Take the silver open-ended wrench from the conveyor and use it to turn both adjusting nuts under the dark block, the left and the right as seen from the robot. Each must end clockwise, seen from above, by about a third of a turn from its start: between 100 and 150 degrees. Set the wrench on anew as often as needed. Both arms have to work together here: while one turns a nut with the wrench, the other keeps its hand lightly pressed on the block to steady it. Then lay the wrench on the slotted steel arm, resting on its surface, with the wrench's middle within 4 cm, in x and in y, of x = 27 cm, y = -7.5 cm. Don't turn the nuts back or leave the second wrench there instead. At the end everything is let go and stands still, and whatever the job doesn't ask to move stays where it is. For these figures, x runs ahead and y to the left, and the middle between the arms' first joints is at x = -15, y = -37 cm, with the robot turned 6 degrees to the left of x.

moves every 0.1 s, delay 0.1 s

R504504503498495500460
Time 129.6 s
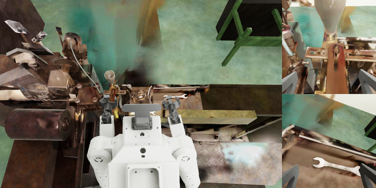C563 R558806397498540592594470515089e580823248 L435805396496539592600500505089e447827247

R506509507497490500460 L499503499
R514514511496486498469 L499503499
R516517513495483498490 L499503499
R517517514494481498500 L499502500
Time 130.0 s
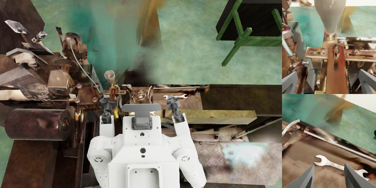C563 R560811399484545588591472531044e592820251 L435805396496539592600500505089e447827247

R519517515495481498500
R518517515494480498500
R520518515494481497500
R519517516495480498500
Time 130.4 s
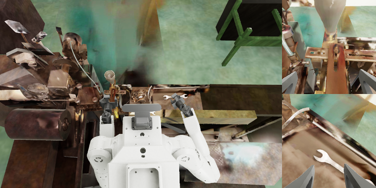C563 R566818404463553576579474556043e612812259 L435805396496539592600500505089e447827247

R521516516494481498500
R522516516494482497500
R518514516495481498500
R517515515495481499500
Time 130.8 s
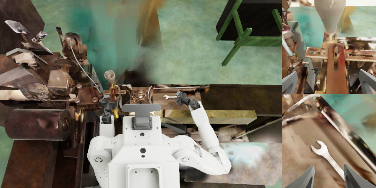C563 R573825409445560558559478578043e627802272 L435805396496539592600500505089e447827247

R520514517495483498500
R521513518495483498500
R517509517496484499500
R514504514498489500500
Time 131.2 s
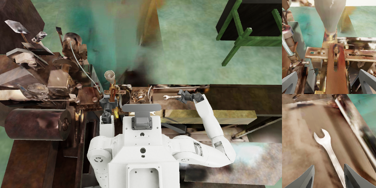C563 R579833413434566536536485592043e635796286 L435805396496539592600500505089e447827247

R512504514498490500500
R508505509498491500500
R509507511497490499500
R508504509498492500500
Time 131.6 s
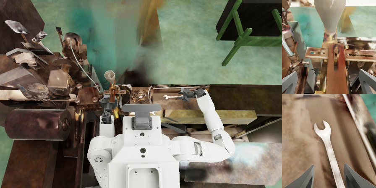C563 R583837416429567522521490597043e635794297 L435805396496539592600500505089e447827247

R509504512499492500500
R508505511498490500500
R507506511498491500500
R503503511499493501500
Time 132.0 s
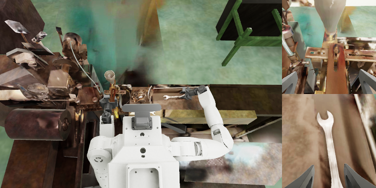C563 R587840419429569510508494599043e634793305 L435805396496539592600500505089e447827247

R501502507499495501500
R501502506499496500500
R501503504499495500500
R501504505499495501500
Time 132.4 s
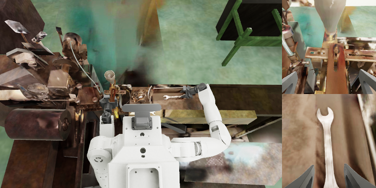C563 R589841421428570504501496600043e632794311 L435805396496539592600500505089e447827247

R501503506499495501500e499494516
R500503505499496501500e502492513
R500499504
R503495504
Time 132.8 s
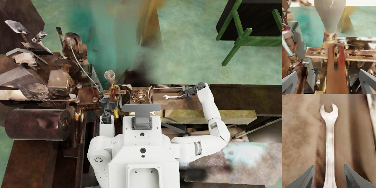C563 R589845421428569497494498600043e631793315 L435805396496539592600500505089e447827247

R501496503
R499499501
hold
hold
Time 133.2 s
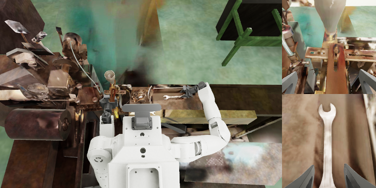C563 R590843422428569498495498600043e632792315 L435805396496539592600500505089e447827247

hold
R498502500
R496504499500500499500
R496505499
R495506499
R494507498499499499500e503495502
R494507498e504494502
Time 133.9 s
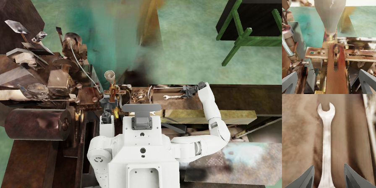C563 R589845422428570498495498600043e632792316 L435805396496539592600500505089e447827247

R497505499
R501501503
R500502502
R499505500
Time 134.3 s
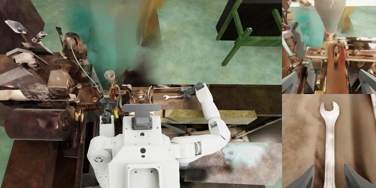C563 R587847421429570496493499600043e632792316 L435805396496539592600500505089e447827247

R498507499500500499500
R499507499e502496501
R499507500e502497502
R500507500
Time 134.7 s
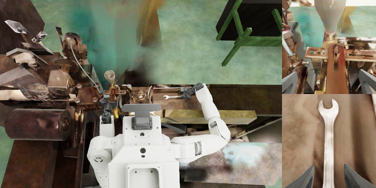C563 R586850421429571496493499600043e632791316 L435805396496539592600500505089e447827247

R503504502
R501505502
R501508501
R501508500
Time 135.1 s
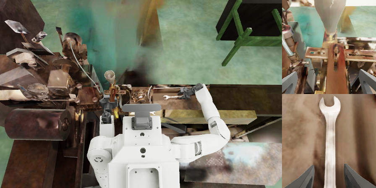C563 R586851421429570496493499600043e632791317 L435805396496539592600500505089e447827247

R500500500500500500500
R500500500
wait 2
R500502500500500500460
R500501500500500500460
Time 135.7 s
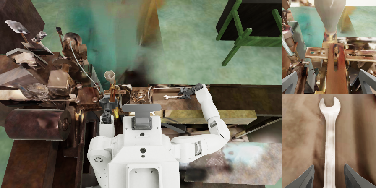C563 R586851421429570495493499600029e632791317 L435805396496539592600500505089e447827247

R500501500500500500471
R500501500500500500482
R500500500500500500482
R500500500500500500482
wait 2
R500487500 L504488493500500500461
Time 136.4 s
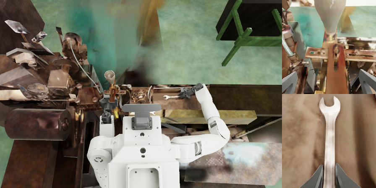C563 R586851421429570496493499600019e632791317 L435805396496539592600500505089e447827247

R500474500 L508476487500500500461
R497464499 L513472486502504503476e482498494
R498456501 L516478488502507505500e469497493
R499456502503499501490 L514485489501508507500
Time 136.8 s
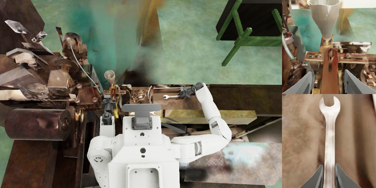C563 R585844420429571495493500600019e634789316 L439796392498537593600501502048e445827246

R488464499505498502490e513483496 L512491492501508508500
R476470497507497502490e511487495 L514495495502510508500
R472471496507496502490 L514496496502511508500
R470476494507495502490 L512498497503510509500
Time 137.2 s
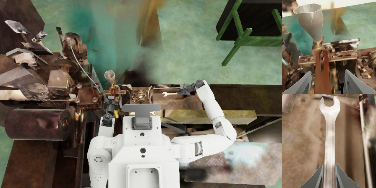C563 R580831420429570498490493599019e638784314 L445794390506536593599511489049e431825244

R468479496508496503490 L514497498503510509500
R467480494508496503490 L514499497502510509500
R467482493508496503490 L512498498503510509500
R466482494508495503490 L513498499503511509500
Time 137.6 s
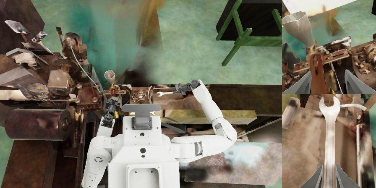C563 R567824418427568502486482597019e639784313 L450793389514534593594524477049e417822244

R466483494508495502490 L513499499502511508500
R464482495509496503490 L512498499503510509500
R462482494508495504490 L512498499503510509500
R463484494508495503490 L513499499502511508500
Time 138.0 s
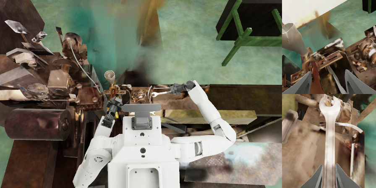C563 R553818415425566506480469593019e637786313 L456792388525534591585536463049e402818248

R463485494509495503490 L512498500503510509500
R462484493509495504490 L512498500504510509500
R463484493508495504490 L512499499503510508500
R463484494508495503490 L511499500502510509500
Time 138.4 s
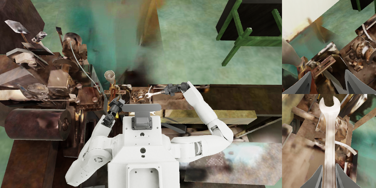C563 R541815413423563509476459588019e635789314 L461792387533533588576546454049e392814253

R462483494509495503490 L513499500503511509500
R462480496509496504490e485515506 L512498501504510509500
R463480495509495504490e484515507 L511499500503510509500
R462481495509495504490 L512498499502510508500
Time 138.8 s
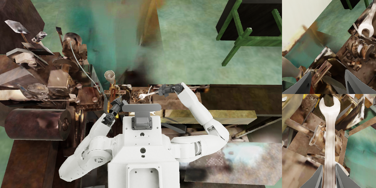C563 R527811411421560511473449582019e630794316 L466792387542535584563556445049e382809260

R463481494509495504490 L510497501503510508500
R464480495509496504490 L511498501504510508500
R467481496508496503490 L510499500503509508500
R471483496507496503490 L508499500502507507500
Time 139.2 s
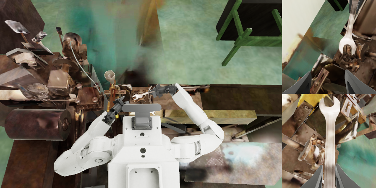C563 R514807409418556513470439574019e624799318 L471792386549538578548564439049e374804268

R476485497506497503490 L506497501502506505500
R484487498504498503490 L504498501502504503500
R487489498503498502490 L503499501502503503500e499500505
R488490498503498502490 L504500500501503503500e500501505
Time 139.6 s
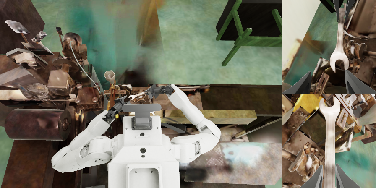C563 R506804407417554513469435569019e621801320 L473791386552540576539568438049e370802273

R488489498503498502490 L504500500501503502500
R489490498503499502490 L503499501501503502500
R490490499503499502490 L503500501
R490490499503499502490 L502500501501502502500
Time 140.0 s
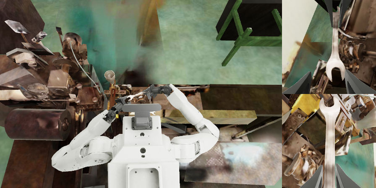C563 R503803407416553514468432566019e619802322 L475791386554540574535569437049e370802275

R490490498503498502490 L502500500501502502500
R491491498502498502490 L502500500
R495492499
R497493500
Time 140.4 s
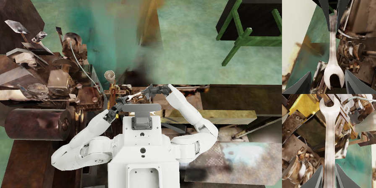C563 R501802407416552514468431565019e618803322 L476791386554541573532571437049e369801276

R498494500
R498494500
R498494500
R498495499
R499496499
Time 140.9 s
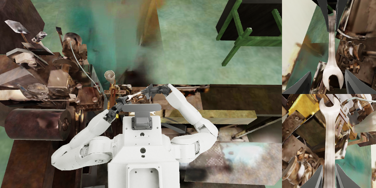C563 R500801407415552514468430564019e617803323 L476791386555541573532571437049e369801276

R500497500
R500499500
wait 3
L504502504
L509504508
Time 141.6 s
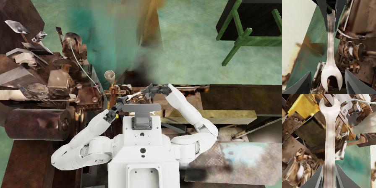C563 R500800406415551514468430564019e617803323 L476792386555541573531571437049e370802278

L514505513500501501500
L518505517
L519504519
L518504520
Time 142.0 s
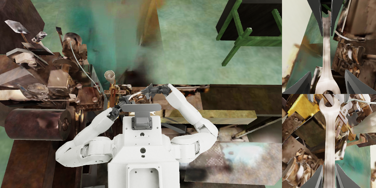C563 R500800406415551514468430564019e617803323 L482795391555542572529571436049e374806284

L519504518
L517505518e523517515
L511502512e518513508
L509502510
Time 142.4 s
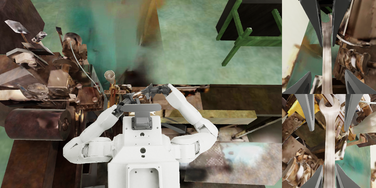C563 R500800406415551514468430564019e617803323 L488798398555542572530571436049e381811291

L509504509
L509503509
L506501509
L505501504501501500500
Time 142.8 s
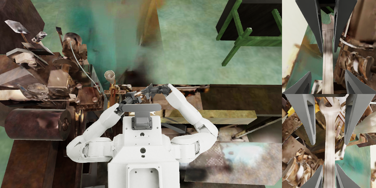C563 R500800406415551514468430564019e617803323 L491799401554542573530571436049e386814294

L504501504
L504502505e511507499
L504502506e513509499
L506501506
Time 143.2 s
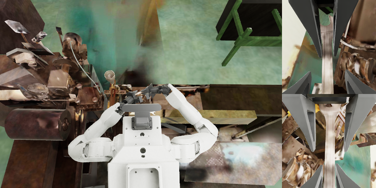C563 R500800406415551514468430564019e617803323 L493800403555542572529572437049e388815295

L504502504
L501501502500500500460
L500499500500500500460
L500499500500500500466
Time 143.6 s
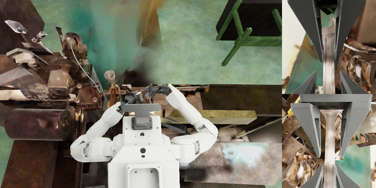C563 R500800406415551514468430564019e617803323 L494801405555542572530571436025e391817295

L500499500500500500484
L500499500500500500484
L500499500500500500484
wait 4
R500501500500500500528
R500500500500500500528
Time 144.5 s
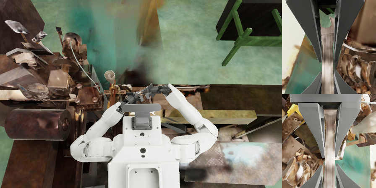C563 R500800407415551514469430564021e617803323 L494801405555542572529571436016e391817295

R500500500500500500523
R501502500500500499505 L500497501
R501502500 L500497501
L500497500
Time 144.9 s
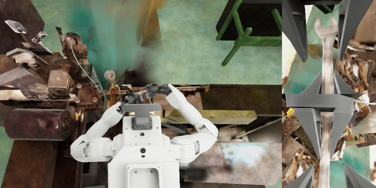C563 R500799406415550514469429564045e617803323 L494803404555543571529570435016e391817295

L500498500
R512494498
R524486496
R529483498494503503500 L487500494
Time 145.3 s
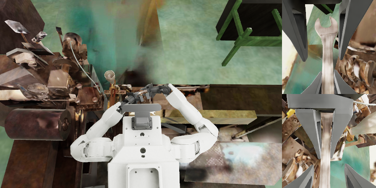C563 R501797406414550514469429563045e619802322 L495802404555543572529571435016e390817295

R527488499488506505500 L474500489
R515496498487506506500 L465502484499497499490
R507501498488505505500 L466506480496496498490e482490461
R504501499488505505500 L468505478495496497490
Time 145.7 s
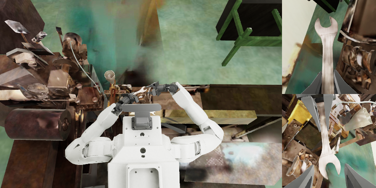C563 R510791406411545513480438576045e624799319 L481800400553541574533571437016e383813286

R502501500493503503500 L483505484496498497490
R502499502492504504500 L483504485495495495490
R502498502487506506500 L474499484492491491490
R502499502490505505500 L478499486494492493490
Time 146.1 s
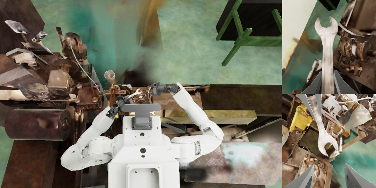C563 R511790406410541513487447584045e624800317 L474799396551542575541565436016e381811275

R502500502490505505500 L481504482492492492490
R502498502486507508500 L477501481490489489490
R502497503484508509500 L470497482490486488490
R501499502483507508500 L475501479489487488490
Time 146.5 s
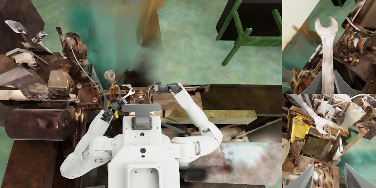C563 R512788407407534514501465594045e622803315 L461797390543543579561551439016e386812259

R499499502483508508500 L477502479489488488490
R498497503484509508500 L475498481490487488490
R494497501484508506500 L474498481490487488490e536508466
R490497500483508505500 L475499481490487487490
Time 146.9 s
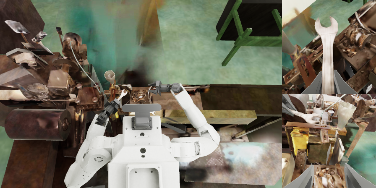C563 R512787409406530518514486598045e618806313 L451796383537547581577534446016e395814247

R485492501484509504500e477517501 L474500480490487487490
R481491501485509503500e474517504 L472501480490488488490
R484493499491505502500 L483502486493493493490
R481493499493504499500 L484504486494494494490
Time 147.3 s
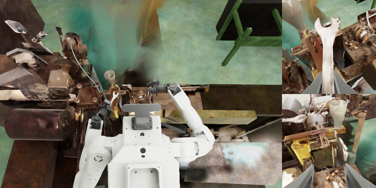C563 R507785410408531523527509596045e611812313 L439795377529551581590515459016e407815236

R477493501490507497500 L478503483494493493490
R474488500491506498500 L472504482493491494490
R468486497492504498500e501488529 L476511480492494496490e475469471
R469489500492505495500e526467541 L476512479493496498490
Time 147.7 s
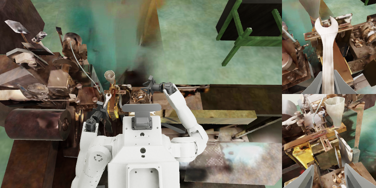C563 R499783410411537527536520591045e603815318 L429795371524554581595504469016e406810228

R474489502492506491500e536452551 L470511480495493497490
R486488507495507492500e531456543 L483509486496496496490
R477490504494506492500e519458548 L484510487497497498490e499484481
R467493501492506491500e507459553 L479511485497497499490e497479478
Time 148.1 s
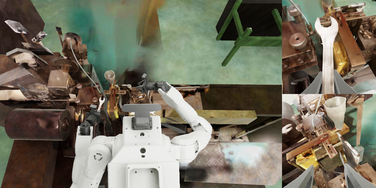C563 R489781409416546529544526586045e609804332 L418798365519557580597499477016e406802218

R462491502492507490500e495459559 L470515481496496501490
R469490503494505492500e496463550 L481514486496498500490
R464491502494505491500e482471550 L483515488497497499490
R458493502495505490500e470477550 L479515487497496498490
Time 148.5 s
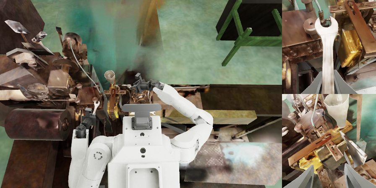C563 R481780409421553530550529582045e609795344 L409802359514561578598501482016e406797212

R452494501495503491500e460482549 L471519485496495499490
R462492499497501494500e472482537 L482516488497497499490
R466492500499500496500 L487520492498496499490e520505495
R469498503500501495500 L487525494498495499490e526512498
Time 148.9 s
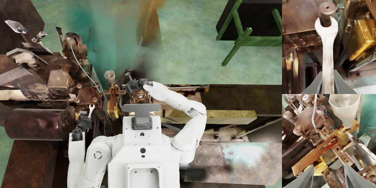C563 R465779408429564529557528578045e597788360 L399808355508563577599501488016e411794207

R464501503499501494500e470480531 L481531495498492498490
R469501495498499496500e483474527 L488523496498495498490
R471497499500500496500e481472528 L494524500499495499490
R470494507502501495500 L498528505500495499490e523517508
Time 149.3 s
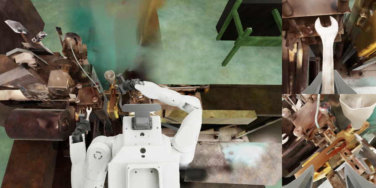C563 R454783406433570527559526577045e588783368 L392817353501565576600501497016e418798208

R464499505501501494500 L498537505499494498490e529521511
R469501495499498497500e477476521 L498526503499495498490
R470504494499498497500e480471521 L499525504499493499490
R472502503502499494500 L501527508500492499490
